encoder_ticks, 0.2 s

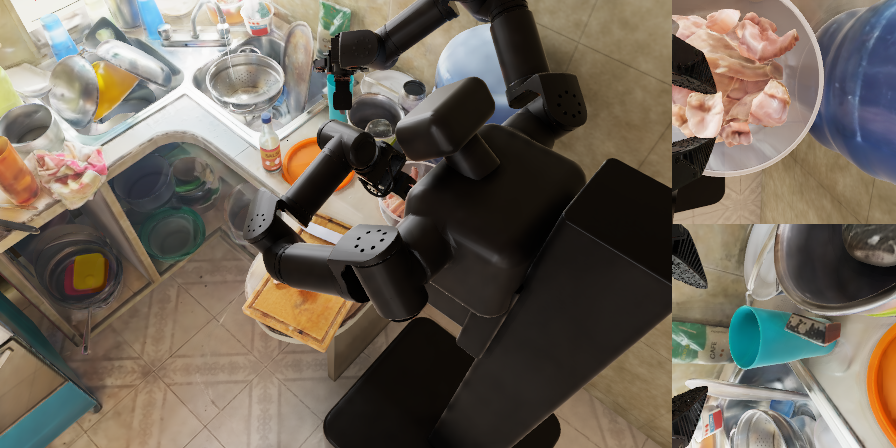R joints -121 -33 144 -99 12 29 60, 612 -337 217, 47 -50 -73, 73 68 0, 90. L joints -60 9 -73 -110 84 79 11, 198 -180 115, -22 -50 -84, -97 5 23, 39. Camera -212 580 1222, 39 -42 -82, -74 -68 0
670,1671,3686,916,2190,2381,2736,90,1363,2154,1218,797,3003,2947,2173,39

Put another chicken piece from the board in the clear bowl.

670,1671,3686,916,2190,2381,2736,90,1364,2158,1163,810,2976,2886,2151,25
